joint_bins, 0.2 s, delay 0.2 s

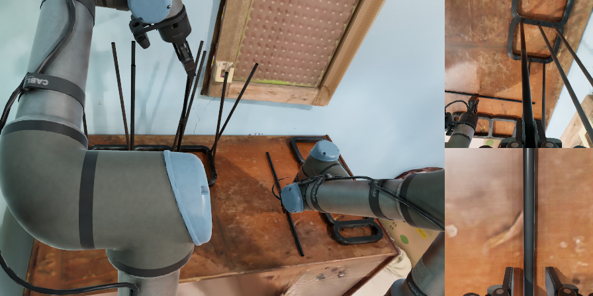R joints -78 -102 -130 -37 89 194, 452 -356 24, 0 0 -100, 4 100 0, 35. L joints -92 -108 -56 -102 64 259, 620 39 457, 6 -42 -91, 99 14 0, 12. Camera -110 198 920, 67 -28 -69, -20 -96 20

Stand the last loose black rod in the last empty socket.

128 127 128 129 128 128 100 128 128 129 128 128 128 0
